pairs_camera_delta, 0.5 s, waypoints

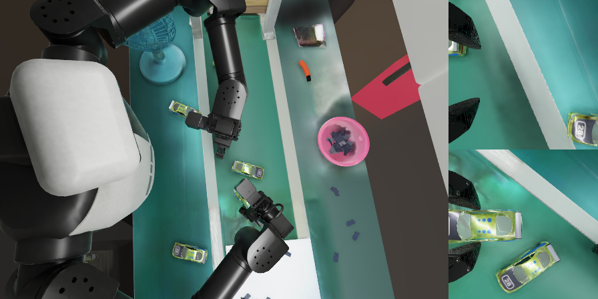R 94 195 865, -17 2 99, 74 -66 14, 51. L 3 -18 915, -1 21 98, 33 -92 20, 73. Camera 948, 0 -21 -98

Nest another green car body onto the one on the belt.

R: position x=+13 y=-35 z=+6 rotation rx=-0.1 ry=-2.3 rz=-9.6 grip=-41 | L: position x=-48 y=-46 z=+11 rotation rx=+0.8 ry=-1.3 rz=+1.5 grip=+1
